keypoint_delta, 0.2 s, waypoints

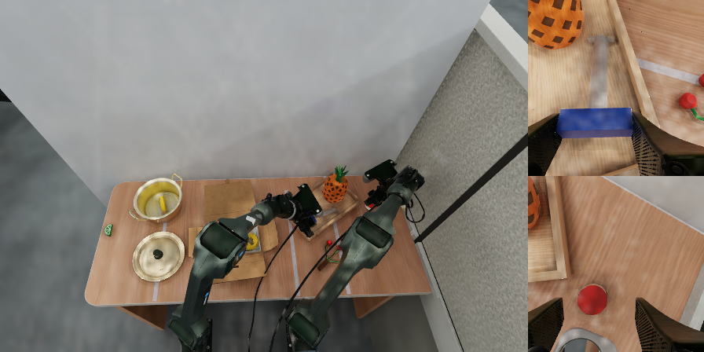R 401 929 545, -7 95 29, 87 -8 48, 56. L 156 949 474, 57 79 24, 39 0 -92, 56. Camera 1001, 0 83 56, 100 0 0

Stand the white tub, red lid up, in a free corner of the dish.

R500500500503500502496501498 L498514499494503500499504492
